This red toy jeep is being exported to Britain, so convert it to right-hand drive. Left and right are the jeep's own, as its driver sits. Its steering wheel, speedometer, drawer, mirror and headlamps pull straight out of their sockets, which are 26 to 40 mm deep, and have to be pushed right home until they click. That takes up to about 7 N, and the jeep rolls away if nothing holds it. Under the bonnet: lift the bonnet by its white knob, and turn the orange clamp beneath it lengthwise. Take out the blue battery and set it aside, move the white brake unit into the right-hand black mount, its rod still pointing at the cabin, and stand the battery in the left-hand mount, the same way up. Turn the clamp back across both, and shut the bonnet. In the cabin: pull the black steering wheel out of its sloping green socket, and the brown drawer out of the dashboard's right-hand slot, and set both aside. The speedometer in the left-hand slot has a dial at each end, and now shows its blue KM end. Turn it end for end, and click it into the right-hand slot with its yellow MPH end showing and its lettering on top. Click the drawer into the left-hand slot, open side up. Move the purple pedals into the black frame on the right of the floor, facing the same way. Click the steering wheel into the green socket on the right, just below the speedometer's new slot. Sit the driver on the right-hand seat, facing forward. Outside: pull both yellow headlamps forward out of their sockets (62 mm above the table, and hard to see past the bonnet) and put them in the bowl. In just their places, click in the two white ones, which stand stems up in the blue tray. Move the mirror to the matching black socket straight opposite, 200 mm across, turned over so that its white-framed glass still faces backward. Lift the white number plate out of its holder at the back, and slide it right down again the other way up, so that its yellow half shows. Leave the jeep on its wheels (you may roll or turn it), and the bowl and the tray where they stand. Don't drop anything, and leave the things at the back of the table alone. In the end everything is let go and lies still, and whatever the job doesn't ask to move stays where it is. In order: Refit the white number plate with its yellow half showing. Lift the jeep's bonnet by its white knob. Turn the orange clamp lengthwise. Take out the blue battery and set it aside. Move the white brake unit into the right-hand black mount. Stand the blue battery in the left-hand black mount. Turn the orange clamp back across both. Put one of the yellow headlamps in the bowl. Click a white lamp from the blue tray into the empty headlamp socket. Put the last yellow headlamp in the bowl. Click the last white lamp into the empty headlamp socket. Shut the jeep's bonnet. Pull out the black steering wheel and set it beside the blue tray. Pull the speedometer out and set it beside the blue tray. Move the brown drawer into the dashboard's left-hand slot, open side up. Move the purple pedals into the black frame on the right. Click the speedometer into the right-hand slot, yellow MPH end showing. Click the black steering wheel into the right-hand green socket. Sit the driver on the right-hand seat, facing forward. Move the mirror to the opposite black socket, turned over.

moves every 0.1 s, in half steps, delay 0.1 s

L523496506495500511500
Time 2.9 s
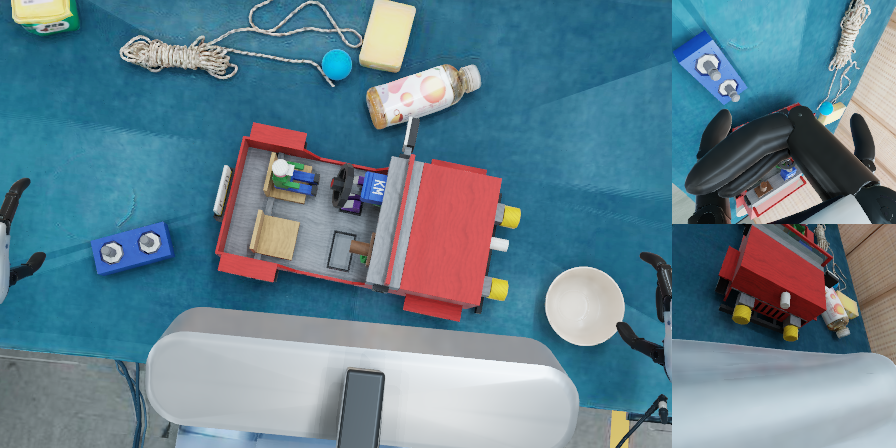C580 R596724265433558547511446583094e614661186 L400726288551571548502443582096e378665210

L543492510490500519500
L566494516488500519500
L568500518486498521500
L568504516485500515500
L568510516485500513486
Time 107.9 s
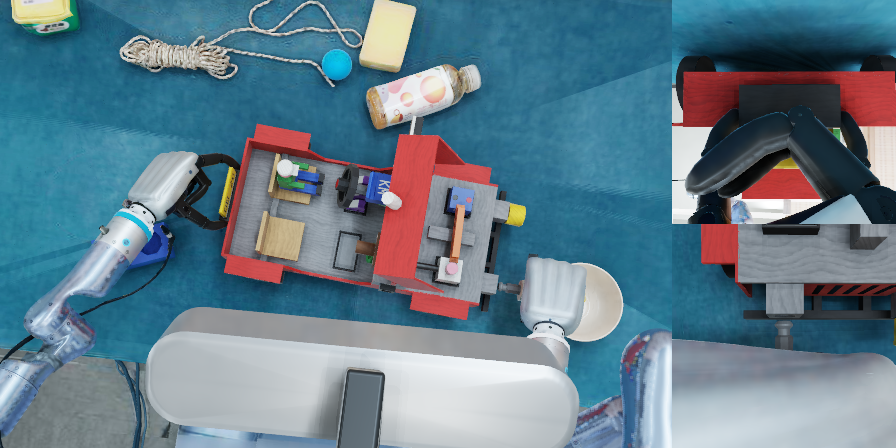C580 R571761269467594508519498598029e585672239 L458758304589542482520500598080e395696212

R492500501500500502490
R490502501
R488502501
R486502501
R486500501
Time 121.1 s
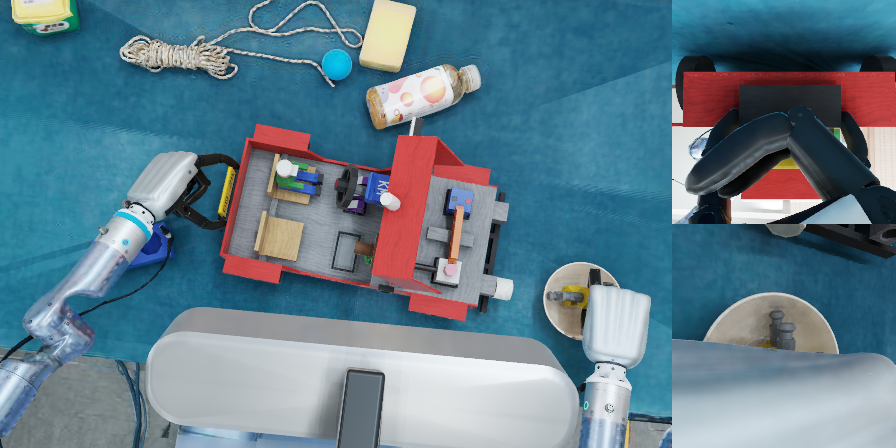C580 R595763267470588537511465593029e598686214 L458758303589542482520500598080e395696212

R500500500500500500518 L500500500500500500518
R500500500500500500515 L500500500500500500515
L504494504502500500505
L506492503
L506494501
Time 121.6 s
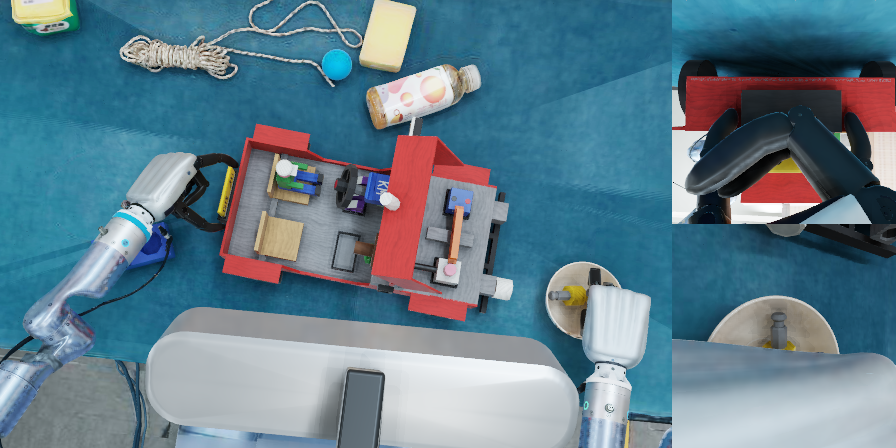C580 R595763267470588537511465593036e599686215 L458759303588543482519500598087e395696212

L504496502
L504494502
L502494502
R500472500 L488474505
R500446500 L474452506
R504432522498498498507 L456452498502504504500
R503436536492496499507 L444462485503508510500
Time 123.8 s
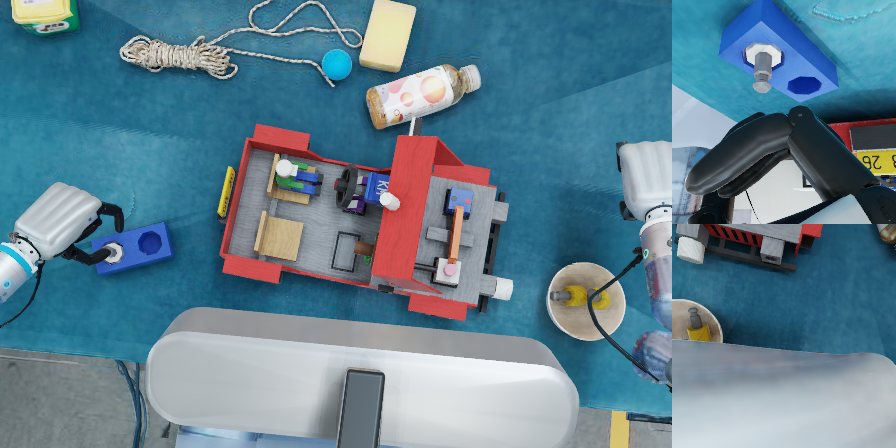C580 R598733304472596499498500600040e590630232 L416756286560574470546500589029e381676202

R502458568486494497500 L468518481503508508500
R498476542488496499500 L483510490503506506500
R475478528490498503500
R452474529489498509500 L506494501
R449466535491498511500 L506494501
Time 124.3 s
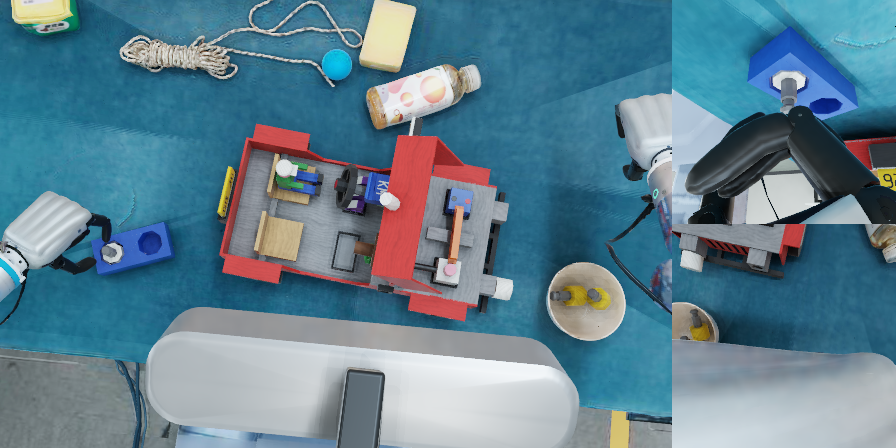C580 R594725316470595489495510599040e585625234 L411759284555577468549501587029e381677202

R446480505497502512500 L506496501
R436494478501504514500 L506496501
R435498470503506514500 L504496502
R458492486505504510500 L504496502
R458494484505504510500 L504496502
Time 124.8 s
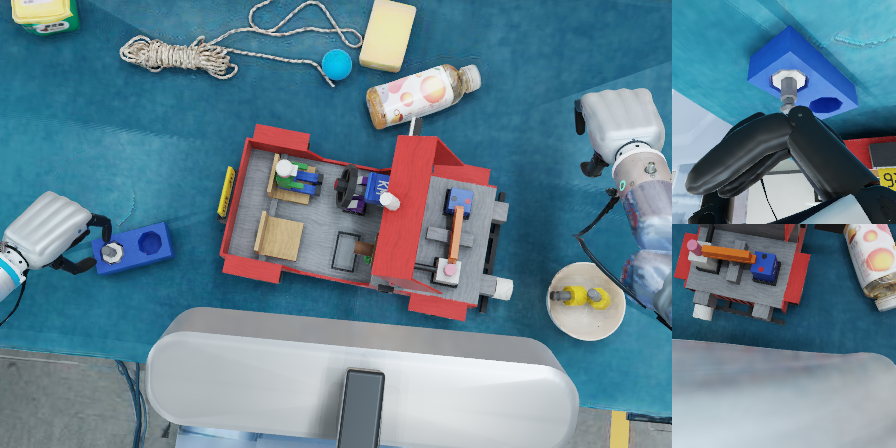C580 R581723313461591489496511599040e579621234 L411759284555577468549501587029e381677202

R447496475505506514500 L506496501
R435498468505506516500 L506496501
R460494482505504510500 L504496502
R460488484503504508500 L504498502
R448482479503506512500 L504498502
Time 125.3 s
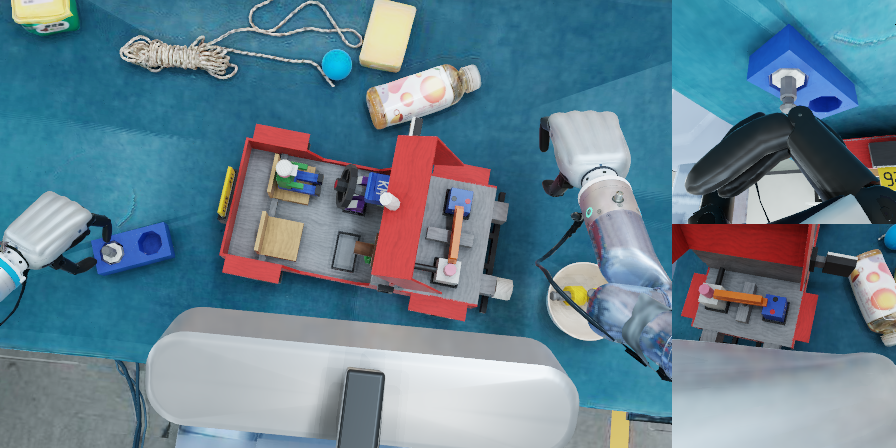C580 R567722307451587494499507600040e576617234 L412758284555577468549501587029e381677202

R435482474501504514500 L504498502
R460486486503502508500 L504498502
R474464498496498502500 L502498502
R480440504488496499500 L502498502
R477424508486496499500
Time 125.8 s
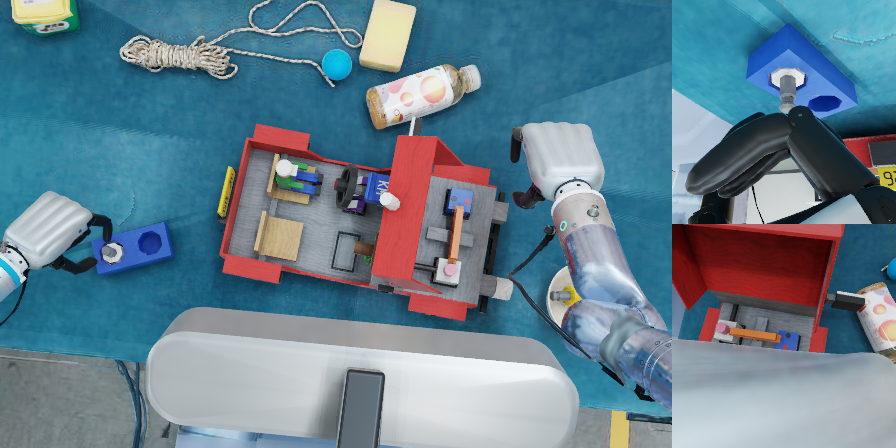C580 R557715304447584490498511599040e571611231 L412758284555577468549501587029e381677202

R486454501492498499500
R495456507490496497500
R505442512483492494500
R502422522483490494500
R501454508487494495500
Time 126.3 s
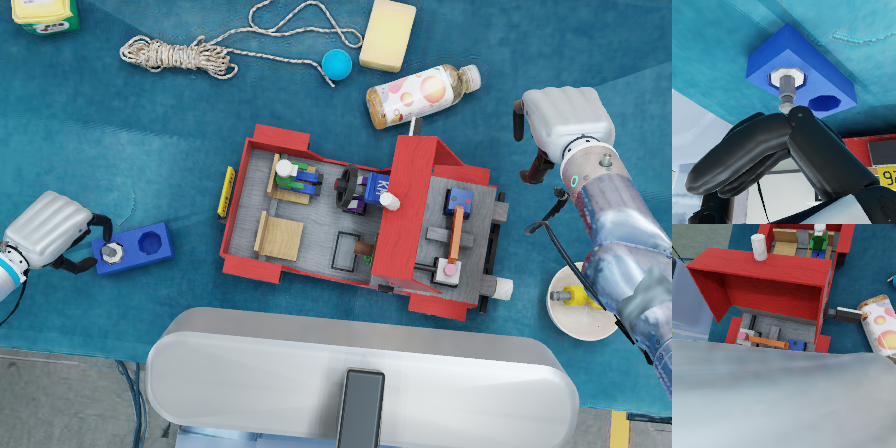C580 R556699307451584477493522597040e564603225 L412758284555577468549500587029e381677202

R474466498490490499500
R451464495486486501500
R448458501488484501500
R445490489492488505500
R436514482499490508500
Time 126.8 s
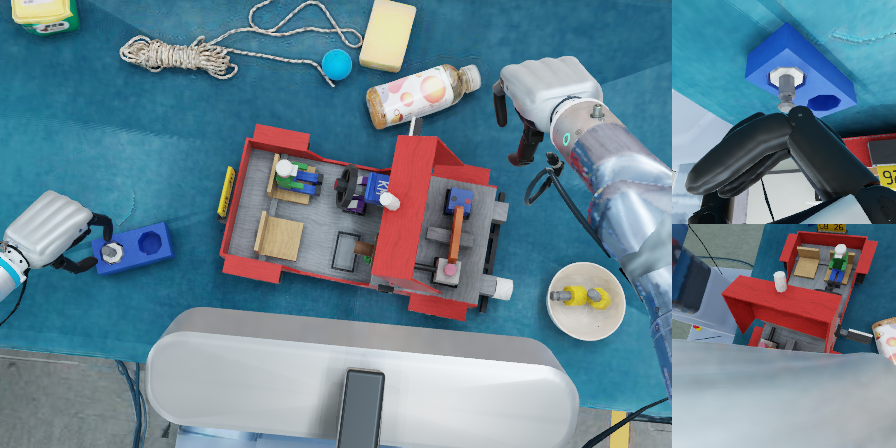C580 R547692307454582465483530594040e559601224 L412758284555577468549500587029e381677202

R428524479501490512500
R453512490503494508500
R457512490503496508500
R445518487503494510500
R430524480503490512500
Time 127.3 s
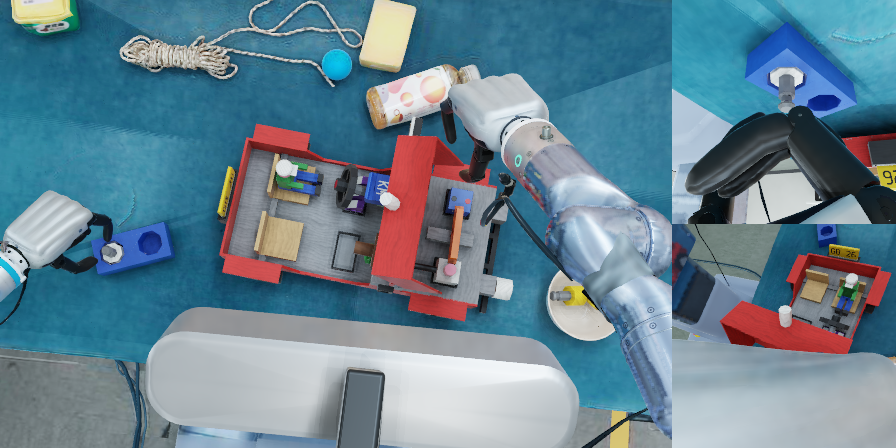C580 R532697302450578463474528593040e559602225 L412758284555577469549500587029e381677202

R457516488503494508500
R457514488503496508500
R445518487503494510500
R432526480501490510500
R457518488501496508500
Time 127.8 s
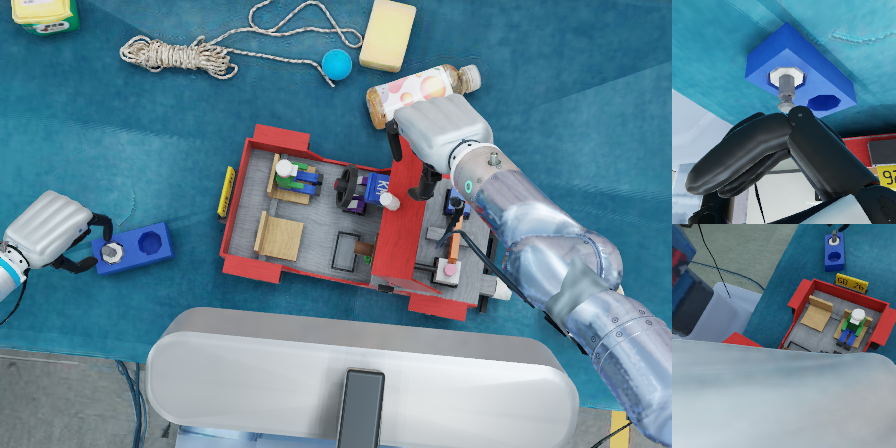C580 R519701299447575461467523591040e560603227 L412758284555577469549500587029e381677202

R457516486503496508500
R444520485503494510500
R432526480503490510500
R459516488503494506500
R457516486501494508500
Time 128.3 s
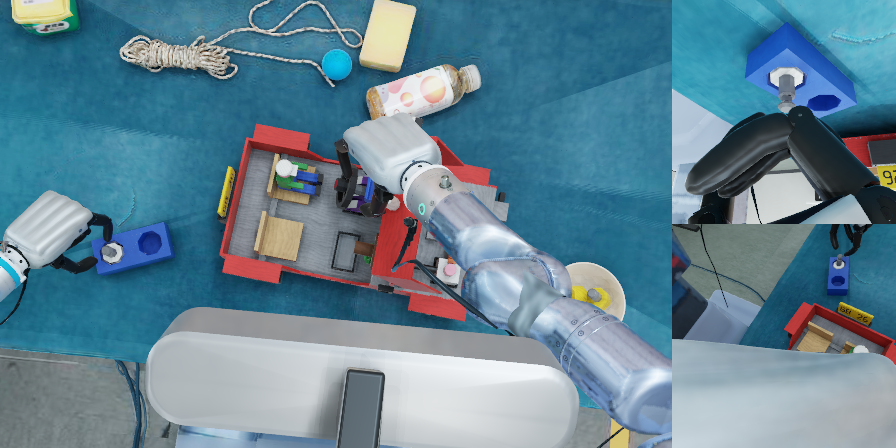C580 R505706294444572459459519589040e560608232 L412758284555577469549500587029e381677202

R449518487503494510500
R446522481501494508500
R457516488501496506500e484516518
R475510494
R477508494502496504500
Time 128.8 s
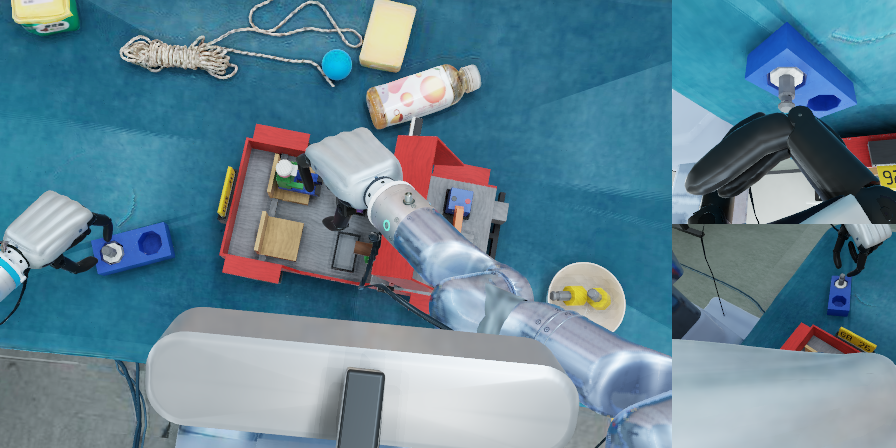C580 R495710292441569458455515588041e558612236 L412758284555577469549500587029e381677202

R477506494502496504500
R479510490
R483508494500498502500
R484506496500498504500
R487504495
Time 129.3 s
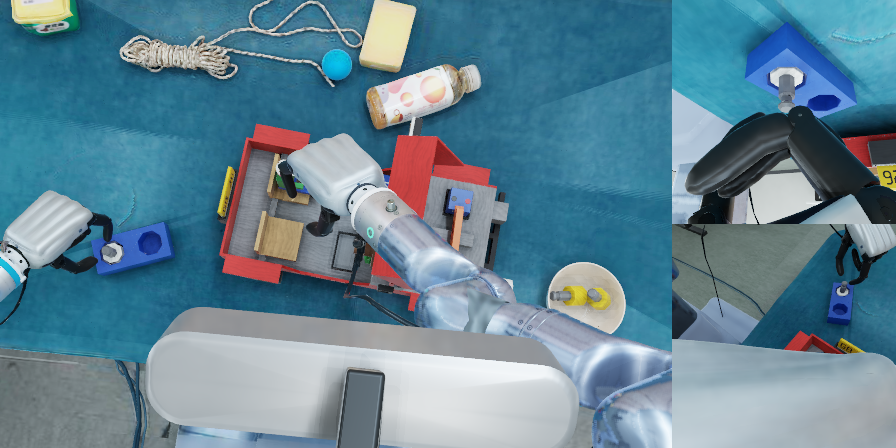C580 R489712290440568457451513586041e557615238 L412758284555577469549500587029e381677202

R488504497500498502500
R486504495
R488504497
R494502499
hold
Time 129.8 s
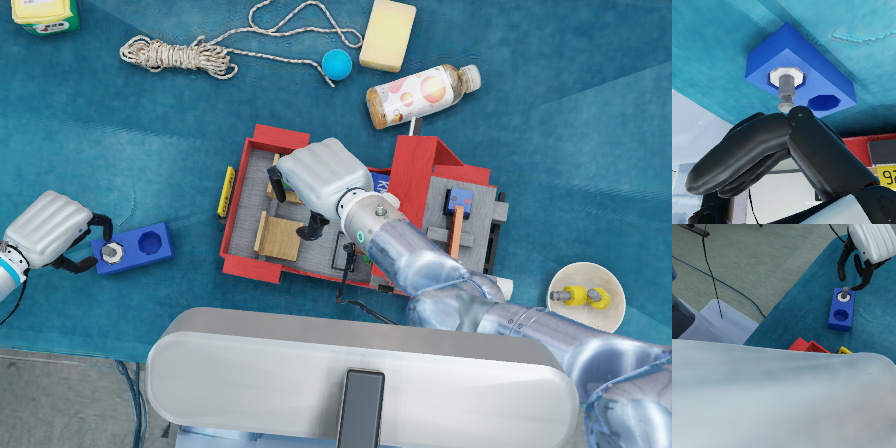C580 R486713289441567456450512586041e556616239 L412758284555577469549500587029e381677202

hold
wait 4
L502512500
L506524499
L508532497
L508534497
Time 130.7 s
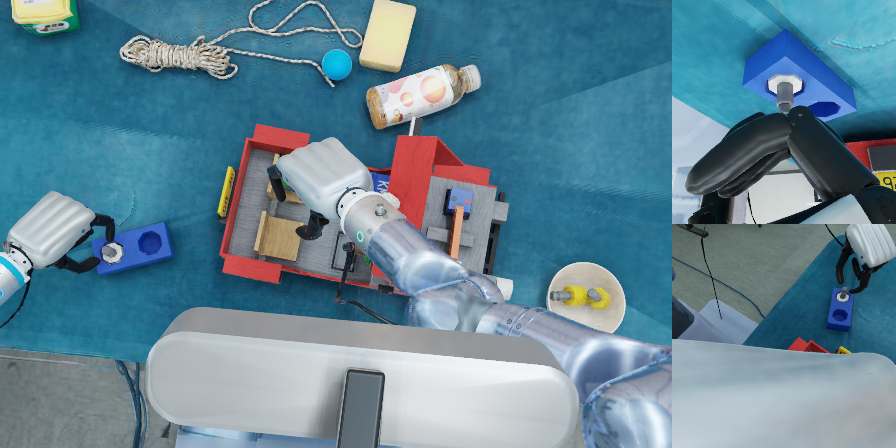C580 R486713290440567456451512586041e556616239 L412761284555577469549500587029e382679202

L504520498500500498473
L504506498500500498473
L502500500500500500492
L500500500500500500491
L498500500500500500491
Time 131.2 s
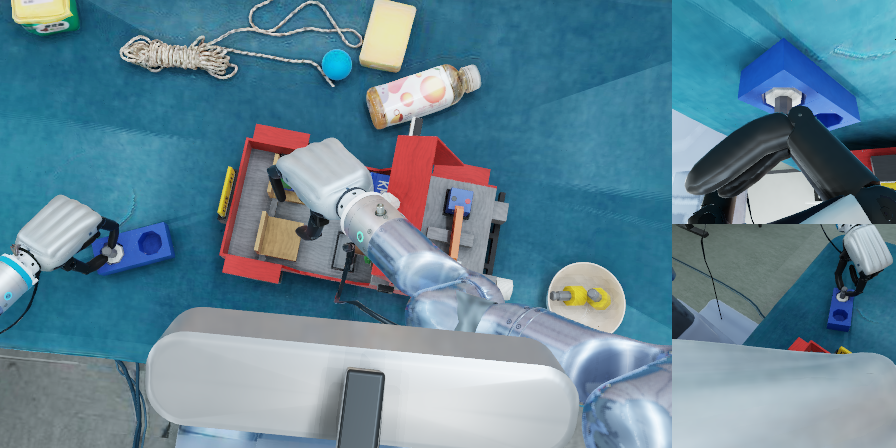C580 R486713290440567456451512586041e556616239 L413764284556577469549500587013e383681203

L498482498
L500462500
L498454500
L496454500
L496472498
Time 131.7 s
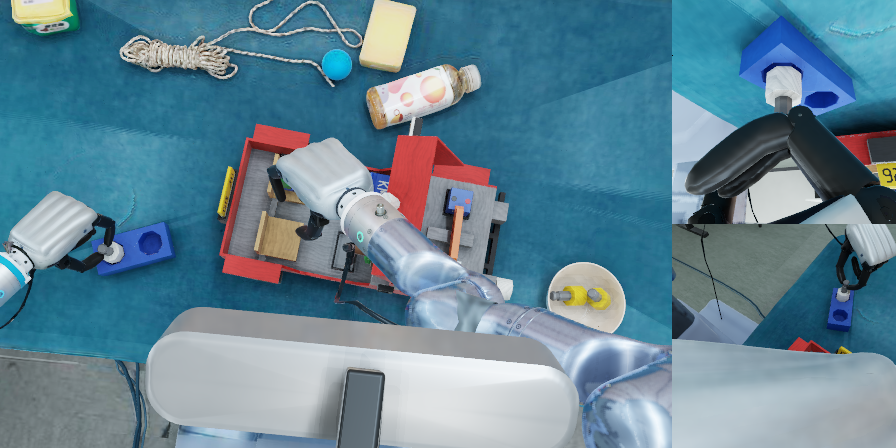C580 R486713290440567456451512586041e556616239 L414756284557576469549500587013e381677201

L494492499
L496502498
hold
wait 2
L522486500501496492491
L544472500504494484491
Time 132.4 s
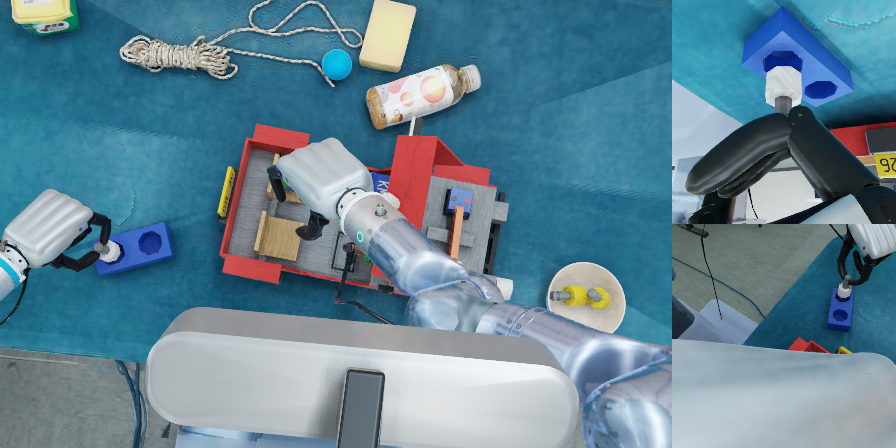C580 R486713290440567456451512586041e556616239 L414755284557576469548499587013e380675200

L572456501508492473491
L583450502509488469491
L591446502511488465491
L589446502511488467491
L589446502511488467491
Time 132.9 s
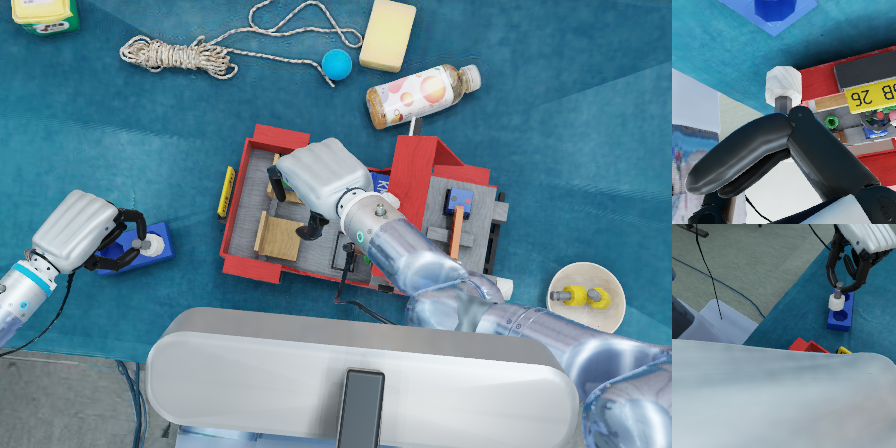C580 R486713290440567456451512586041e556616239 L433743284576561480539482590013e384681191

L589446502511488465491
L587446504511488465491
L589444504511488465491
L589444502509488465491
L591446502509488465491
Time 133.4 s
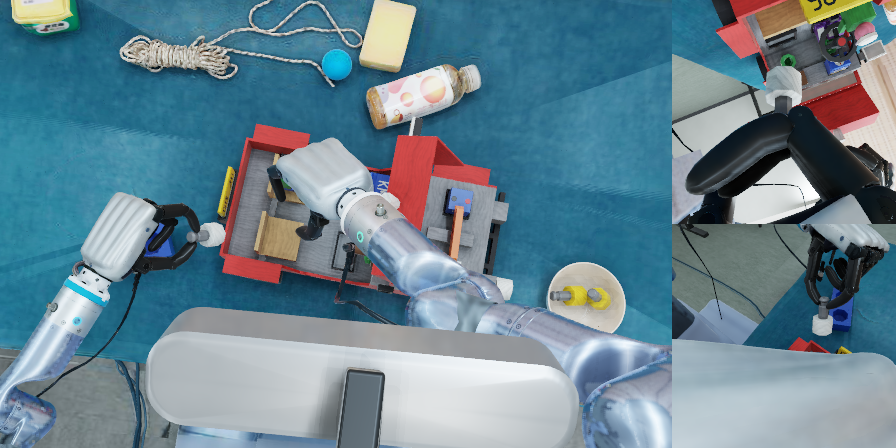C580 R486713290440567456451512586041e556616239 L455730285593537493521464591013e396695181

L591444502511488465491
L591444502511490465491
L577452503509492471491
L564458502508492475491
L534474501505494486491
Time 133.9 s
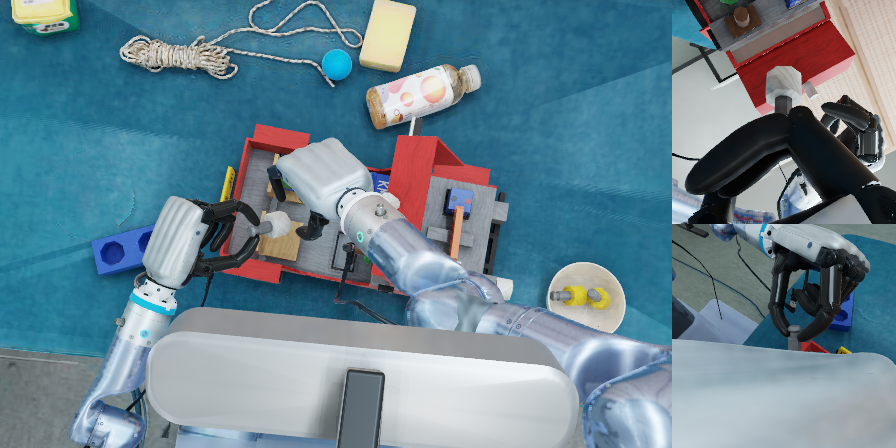C580 R486713290440567456451512586041e556616239 L476718285599511504502454589013e416707176

L510486501501498494491
hold
hold
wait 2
R498512498502500502500
R498520498
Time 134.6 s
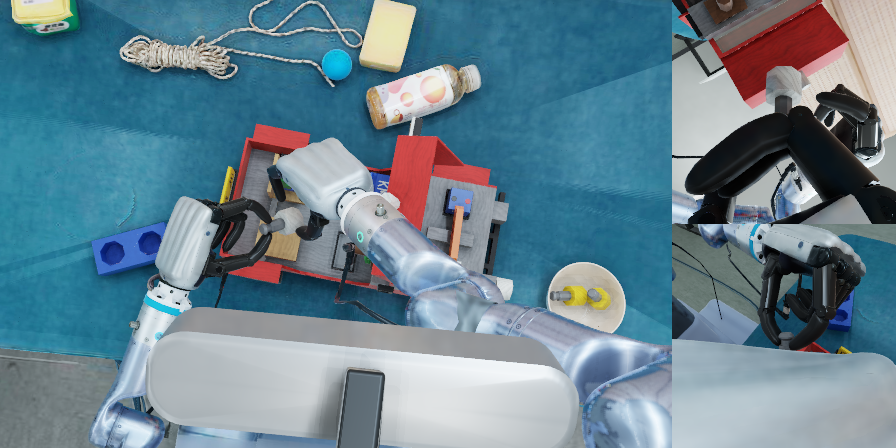C580 R486713290440567457451511586041e556617240 L479715285600507506498452588013e420708175

R498524496502500502500
R496512498
R496510496
R496508500502502500500
R498512498502502500500
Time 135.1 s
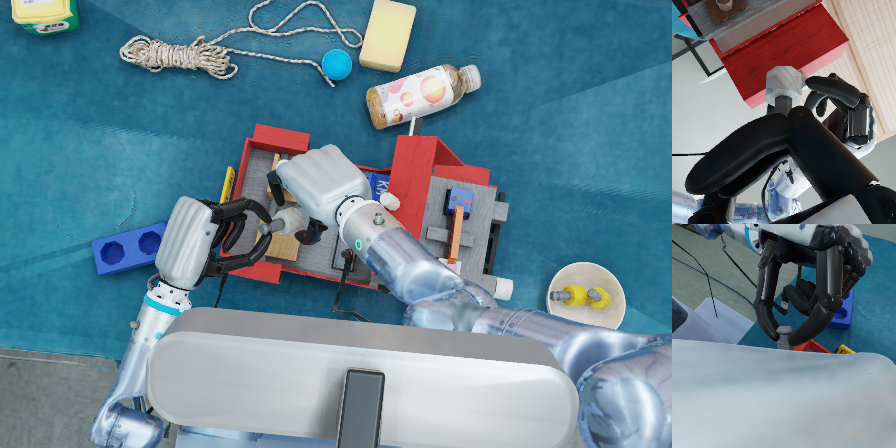C580 R486717289439567458451510587041e556620242 L479715285600507506498452588013e420708175

R498514498502500502500
R500514498
R498510498
R498504498502500500460
R498500500502500500460
